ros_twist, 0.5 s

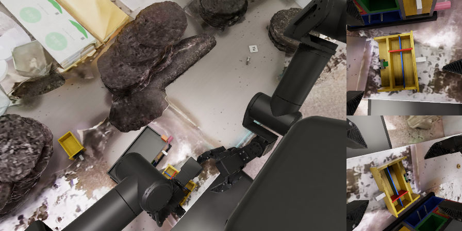R 159 -57 59, 19 62 -76, 96 -27 2, 87. L 212 77 80, 8 -1 -100, -100 -1 -8, 106. Camera 178 68 946, 22 -23 -95, -72 -69 0

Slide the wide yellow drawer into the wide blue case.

right_twist: {linear: {x: 0.081, y: -0.001, z: -0.011}, angular: {x: -0.29, y: 0.09, z: 0.63}}
right_gripper: {position: 0.060}
left_twist: {linear: {x: 0.010, y: 0.064, z: 0.027}, angular: {x: -0.23, y: -0.45, z: -0.52}}
left_gripper: {position: 0.108}
